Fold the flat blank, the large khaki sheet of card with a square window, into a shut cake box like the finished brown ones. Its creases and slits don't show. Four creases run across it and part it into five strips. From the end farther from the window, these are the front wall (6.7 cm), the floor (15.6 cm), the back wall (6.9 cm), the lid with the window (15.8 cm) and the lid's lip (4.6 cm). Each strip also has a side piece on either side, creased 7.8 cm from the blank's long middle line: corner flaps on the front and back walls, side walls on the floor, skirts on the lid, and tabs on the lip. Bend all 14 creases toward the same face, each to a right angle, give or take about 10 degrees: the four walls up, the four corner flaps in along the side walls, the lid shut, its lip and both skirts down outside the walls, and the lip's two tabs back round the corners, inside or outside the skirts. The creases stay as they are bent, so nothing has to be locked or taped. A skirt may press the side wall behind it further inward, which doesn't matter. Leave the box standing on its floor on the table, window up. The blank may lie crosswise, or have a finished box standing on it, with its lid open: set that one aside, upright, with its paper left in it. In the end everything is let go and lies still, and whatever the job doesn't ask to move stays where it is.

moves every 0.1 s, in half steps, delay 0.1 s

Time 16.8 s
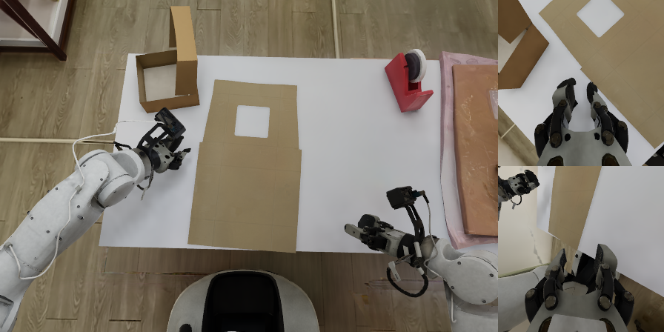C574 R560687270432562539572566521053e608651168 L461700322548572550569503428019e387640226

R450540486473494511489 L534504466498528502493
R454534487479494511493 L533502472498524502500
R454534487479494511489 L531502472500524502500
R448538486475494511490 L536502465498530502500
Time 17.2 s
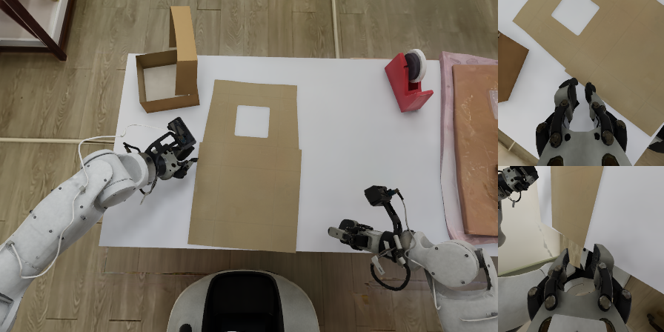C574 R552693268427563528567573513041e610651173 L466701316554573541557503418013e387640226

R456532489479494509493 L531502472498524500500e511508505
R454532489479494511488e503508538 L531502474498524500500e513510506
R446538488475496513489e497514543 L536506465498528500500
R456534489479496509493 L531506470498522502500
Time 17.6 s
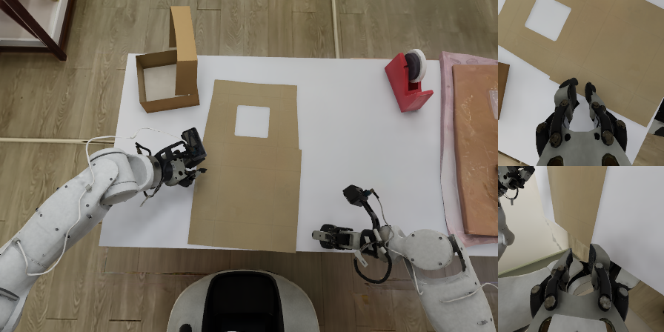C574 R542700265422560515561579503027e610654180 L472702309561574528540502408013e389641228

R471542493487496508495 L531502472498522502494
R479558496491498505500 L534504468498528502494
R483560496490498503500 L533504472498526502500
R490530499 L535502470498526502500
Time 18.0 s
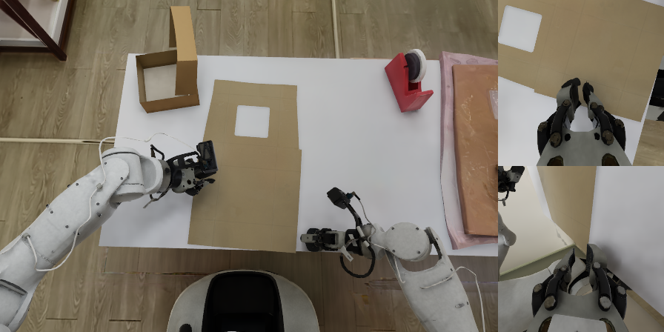C574 R536711263419558507557582496020e607657185 L480704301564576514521501402004e392641231

R496508502e509494509 L536502467498528502500
Re513488506 L531504472500524500500
L518514486500514500496
L509522493500506500500
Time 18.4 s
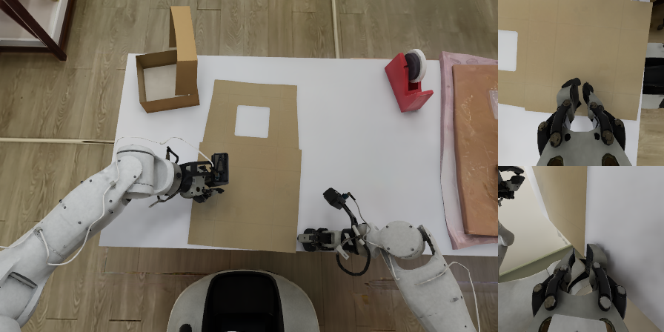C574 R535712264418557506557582495020e607658187 L485705296564576504506500400002e395642234

L508522497
L505518495498504500500e504490514
L505514493e500484516
L502510500
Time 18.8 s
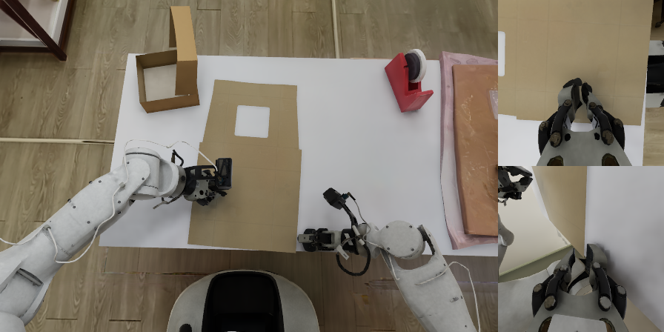C574 R535712264418557506557582495020e608657187 L486710294564576501503499400000e396642235

L502510500502502500500
Re510492503 L504510500
Re510490503 L506512497500504500500
L503510496e502486514
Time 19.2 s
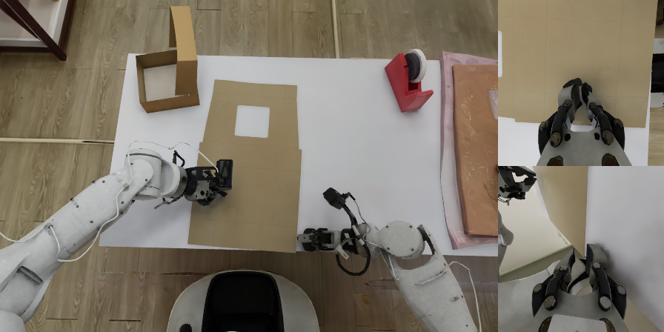C574 R535712264418557506557582495020e608657187 L487712294564577501501500400000e396641236

Le497484512
L497498504
L500496504
L500496502
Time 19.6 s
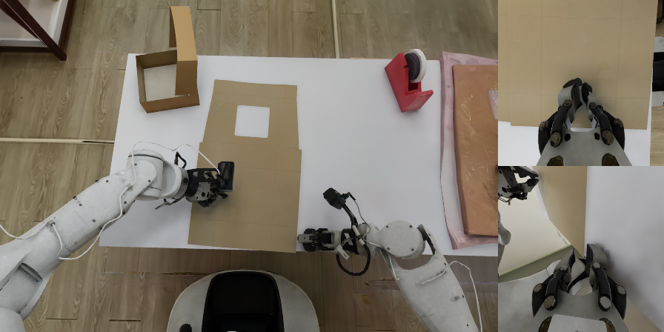C574 R535712264418557506557582495020e609657187 L487713294564577500501500400000e396640237

hold
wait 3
L500506500
L500510500
L500510500
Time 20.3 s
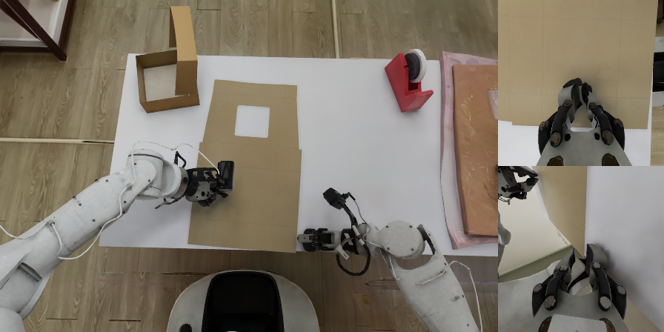C574 R535712264418557506557582495020e609656188 L487713294564577501501501400000e396639238

L502510498
L502514498e503490510
L501512496e501488512
L500500500500500500500
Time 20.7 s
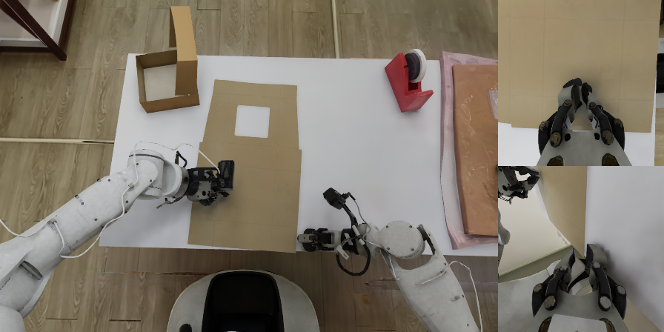C574 R535712264418557506557582495020e609656188 L488713295565576501501501400000e397639238

hold
hold
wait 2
R500506500
R500510500
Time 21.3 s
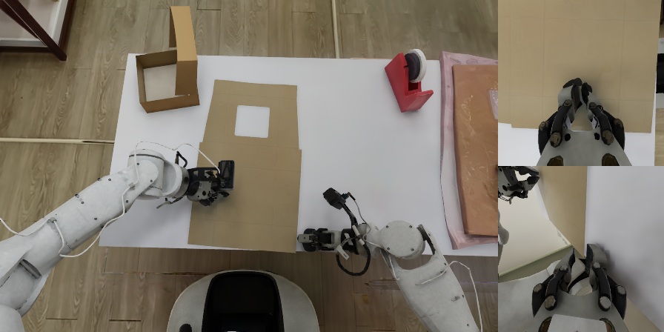C574 R535713264418557506557582495020e609656188 L488713295565576501501501400000e397638239

R500508500
R500510500
R500514498
R500500500
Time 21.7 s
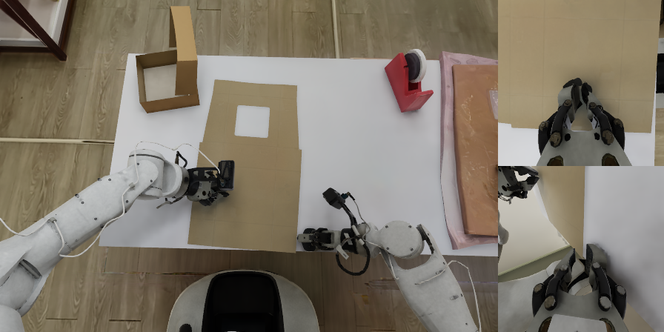C574 R535713264418557506557582496019e608657188 L487713295565576501501501400000e397638239

R500500500500500500500
hold
hold
hold
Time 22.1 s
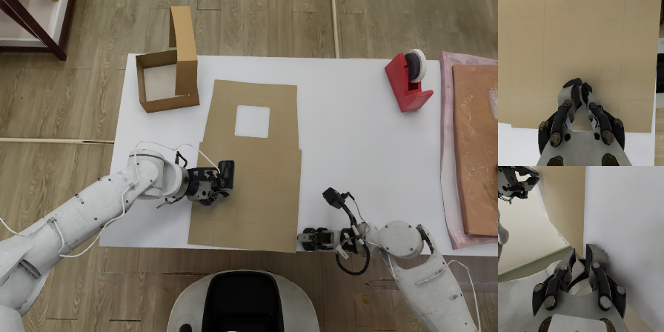C574 R535713264418557507556582496018e608657188 L487713295565576501501501400000e397638239

hold
R490502499 L500502500
R482502500 L500504500
R480502500 L500504500
R482502500
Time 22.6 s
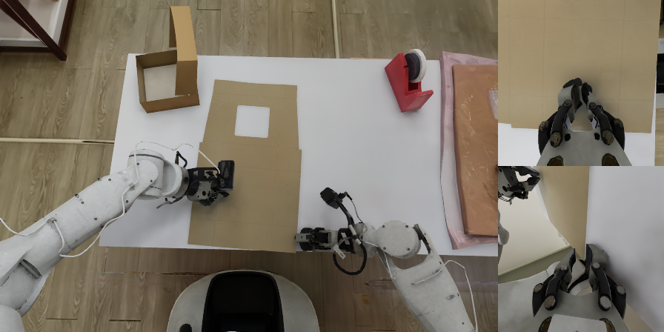C574 R533713264418556507556583496018e607658188 L488713295565576501501501400000e397638239

R486498500
R490494499 Le499486510
R488488501 Le499484512
R486484502 L498504500
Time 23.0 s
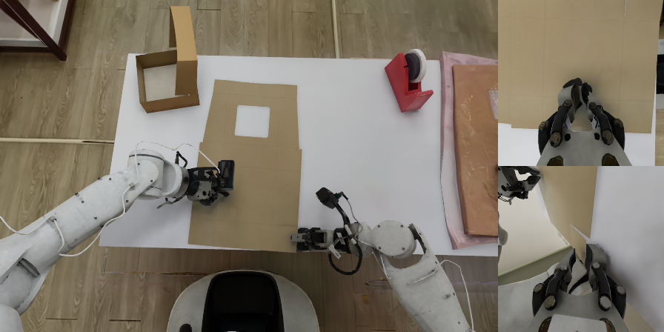C574 R530713264418557506557582496018e607658190 L488713295566575501501501400000e396637240

R488482499491488495500 L498504500
R490484497481476492500 L498504500
R493480507479474491500 L498504500
R495482507478474489500 L498504500
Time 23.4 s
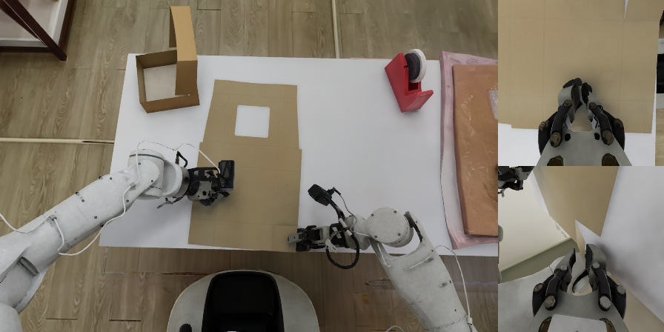C574 R528710263421560488561579493018e606658199 L488713295566575501501501400000e396635241

R493482507479472491500e500480595 L498504500e499488508
R493482505479472491500e498474595 L498504500e499486510
R499484504478474487500 L498504498
R497484506481476490500 L498504498
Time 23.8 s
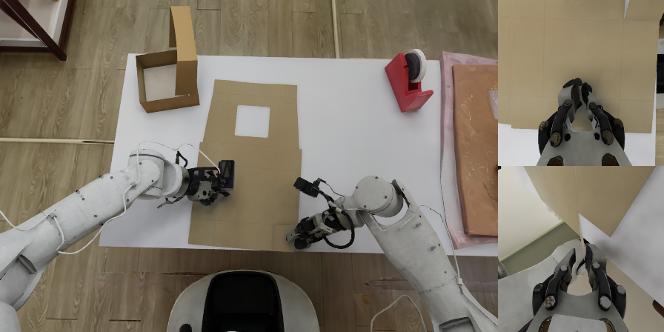C574 R527707262429562466567574493018e605656214 L488713295566575501501501400000e396634242

R497488506487484494500 L498504500
R501502508497492494500 L498504498
R496508502 L498504498
R492508499e506480517 L498504500
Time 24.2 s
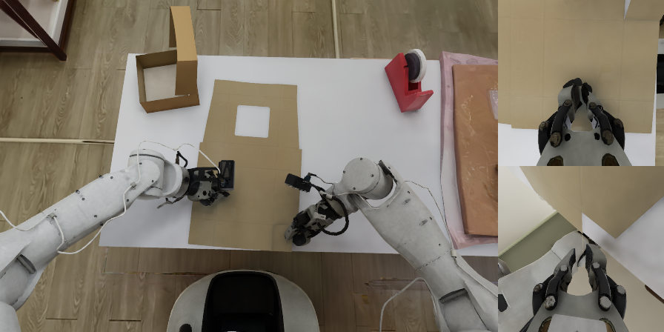C574 R526706263435561455570571494018e605650226 L488713295566575501501501400000e396634242

R492506501e510474519 L498504498
R502504502500500498482 L498504500e501490506
R502502502500500498482 L498504500e501490508
R502500500500500500491 L498504498
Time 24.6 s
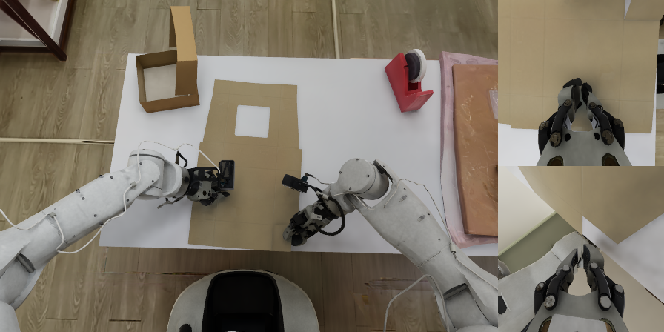C574 R525707263435561455571571494006e605647228 L488713295566575501501501400000e396633242

L498504498
L498504498
L498504498
L498504498
L498504498
L498504498
L498504498
L498504498
L498504498
L498504498
L498504498
L498504498
L498504498
L498474498
L498444498
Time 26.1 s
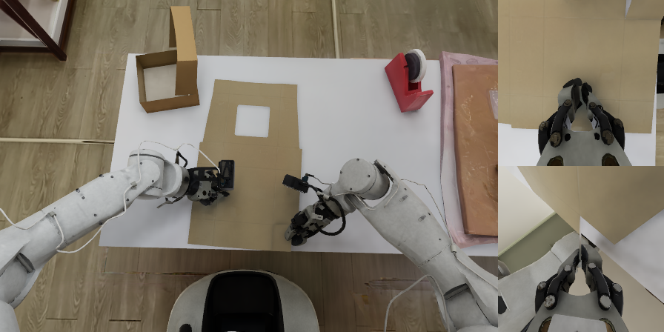C574 R525707263435561455570571494002e606647227 L487713294565576501501500400000e395632242

R487500492500510500498 L475446507
R472498481500520500498e528484478 L447466515503502496500
R468496472500524498498e533482472 L428484517
R487500477500512496498 L457488513
